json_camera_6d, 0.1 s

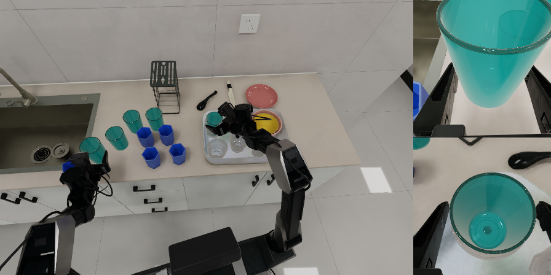R 36 -77 938, -65 -30 70, 69 -61 38, 87. L -429 66 831, -15 -69 71, 99 -12 10, 67. Camera 869, 2 -52 -85
{"right": {"position": [0.036, -0.077, 0.938], "rotation": [-0.313, -0.731, -0.606, 0.689, -0.614, 0.385], "gripper": 0.087}, "left": {"position": [-0.429, 0.066, 0.831], "rotation": [-0.013, -0.714, -0.700, 0.988, -0.116, 0.100], "gripper": 0.067}}

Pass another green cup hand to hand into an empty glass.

{"right": {"position": [0.039, -0.080, 0.931], "rotation": [-0.317, -0.734, -0.601, 0.690, -0.613, 0.385], "gripper": 0.088}, "left": {"position": [-0.409, 0.050, 0.811], "rotation": [0.007, -0.712, -0.702, 0.997, -0.051, 0.062], "gripper": 0.027}}
